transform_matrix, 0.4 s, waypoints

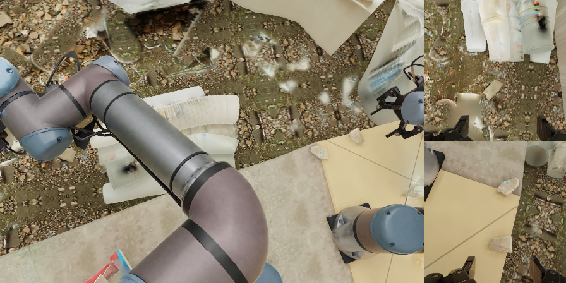R 269 -349 268, -6 30 -95, 98 22 0, 71. L 505 552 294, 0 0 -100, -100 9 0, 87. Camera 157 393 1251, 20 -24 -95, -33 -93 16
right matrix: -0.206 0.976 -0.064 0.269 0.928 0.216 0.303 -0.349 0.310 0.003 -0.951 0.268; gripper: 0.071
left matrix: -0.088 -0.996 -0.004 0.505 -0.996 0.088 0.002 0.552 -0.002 0.004 -1.000 0.294; gripper: 0.087

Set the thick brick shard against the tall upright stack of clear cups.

right matrix: -0.206 0.976 -0.069 0.263 0.928 0.217 0.304 -0.322 0.311 -0.001 -0.950 0.185; gripper: 0.072
left matrix: -0.087 -0.996 -0.003 0.505 -0.996 0.087 0.002 0.552 -0.002 0.003 -1.000 0.294; gripper: 0.088
